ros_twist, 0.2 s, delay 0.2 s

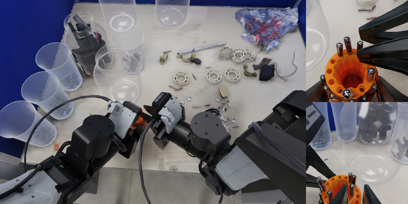R 259 44 79, 55 81 -20, 83 -56 -1, 18. L 244 77 42, 71 -40 -57, -49 -87 0, 53. Camera 51 4 564, 44 4 -90, 5 -100 -2

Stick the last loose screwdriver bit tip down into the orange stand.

right_twist: {linear: {x: 0.106, y: -0.149, z: 0.048}, angular: {x: -0.49, y: 0.59, z: -0.35}}
right_gripper: {position: 0.018}
left_twist: {linear: {x: 0.000, y: 0.000, z: 0.000}, angular: {x: 0.00, y: 0.00, z: 0.00}}
left_gripper: {position: 0.042}
